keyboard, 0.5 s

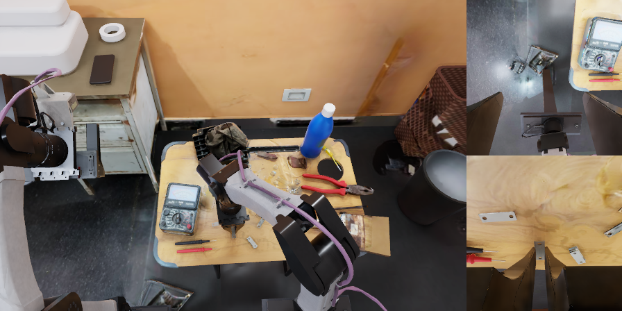R 5 818 231, 1 100 0, 99 -1 16, 9. L -311 544 270, 0 89 46, 100 -3 4, 87. Camera 847, 1 87 49, 100 -1 0

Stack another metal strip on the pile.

R> d36 f5 s23 k1 q14 l2 x9
